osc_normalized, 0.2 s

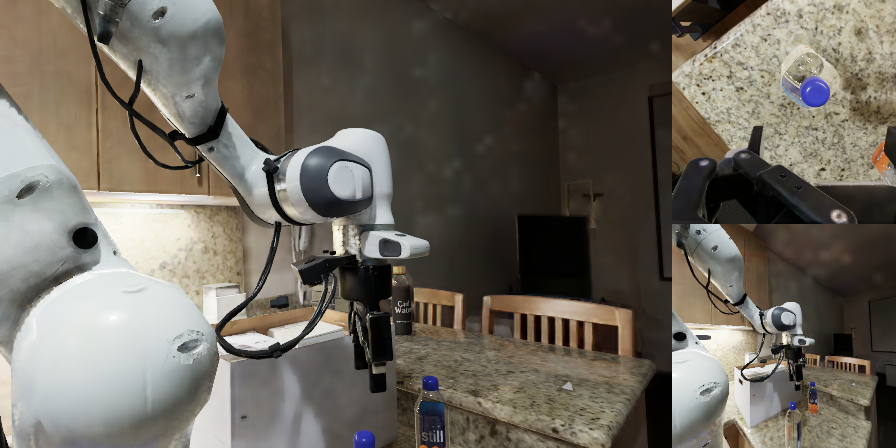R 335 23 255, -1 -1 -100, 59 81 -1, 88. Camera -91 -343 460, 71 70 3, 70 -71 -4

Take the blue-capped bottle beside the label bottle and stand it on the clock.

[-0.003, 0.014, -0.044, 0.000, 0.000, 0.000, -1.00]
